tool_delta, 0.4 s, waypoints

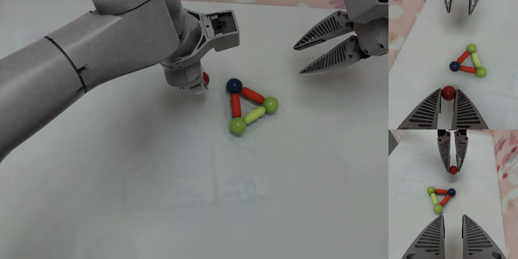R 276 682 316, -50 86 -9, -17 0 99, 42. L 79 725 284, 30 95 8, 25 1 -97, 32. Camera 799, 9 97 24, 100 -9 0

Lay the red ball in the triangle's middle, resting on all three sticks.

R500500500500500500502 L548534517496500512468
